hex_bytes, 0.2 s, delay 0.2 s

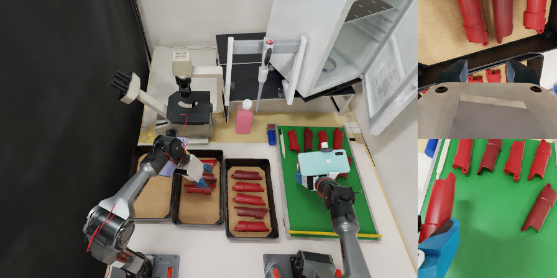R 350 880 413, 10 76 64, 99 -14 1, 35. L -22 880 408, 32 94 14, 21 -22 95, 46. Camera 1007, -2 83 56, 100 2 0

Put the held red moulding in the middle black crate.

8206A478F8B886A657C597078547DE7BE7BA8CC9A5
